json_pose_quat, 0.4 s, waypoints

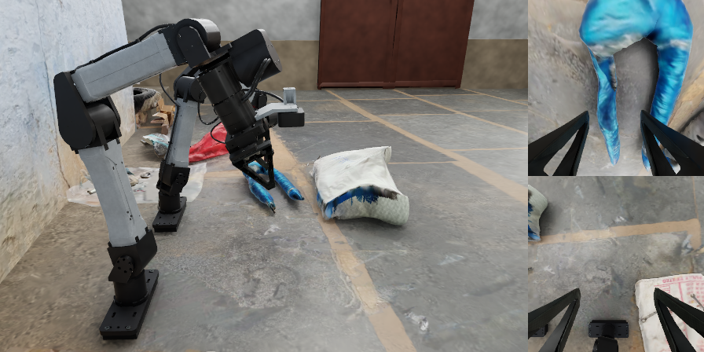R 279 -258 317, 45 0 -89, 0 -100 -1, 98. L 263 443 75, 1 0 -100, 97 22 2, 69. Camera 256 -922 554, 2 94 -35, 100 -3 0
{"right": {"position": [0.279, -0.258, 0.317], "rotation": [0.002, -0.972, 0.003, -0.233], "gripper": 0.098}, "left": {"position": [0.263, 0.443, 0.075], "rotation": [0.004, 0.623, 0.783, 0.006], "gripper": 0.069}}

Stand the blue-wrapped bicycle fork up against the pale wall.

{"left": {"position": [0.246, 0.448, 0.026], "rotation": [-0.003, 0.616, 0.788, -0.001], "gripper": 0.068}}
